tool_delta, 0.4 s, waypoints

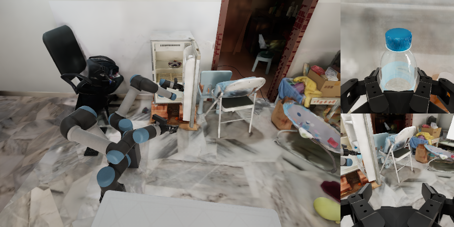R 10 782 881, 59 35 73, 78 0 -63, 85. L 173 1069 1792, 94 34 5, 8 -6 -100, 57. Camera 1589, 0 62 78, 100 0 0

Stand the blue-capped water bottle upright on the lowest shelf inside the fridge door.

R500500500500500500501 L461503533500484502460
